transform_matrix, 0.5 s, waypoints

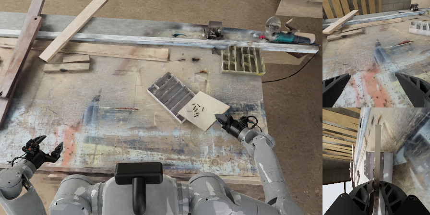R 381 -342 123, 69 58 -43, -31 -30 -90, 7. L 258 412 177, 77 -28 -57, -36 -93 -3, 79. Camera -27 -46 1275, 37 -2 -93, -2 -100 2
right matrix: 0.651 -0.308 0.694 0.381 -0.759 -0.295 0.581 -0.342 0.026 -0.905 -0.426 0.123; gripper: 0.007
left matrix: 0.524 -0.360 0.772 0.258 -0.229 -0.932 -0.280 0.412 0.821 -0.030 -0.571 0.177; gripper: 0.079

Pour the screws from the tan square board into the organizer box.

right matrix: 0.651 -0.329 0.684 0.383 -0.758 -0.310 0.573 -0.340 0.023 -0.892 -0.451 0.130; gripper: 0.000
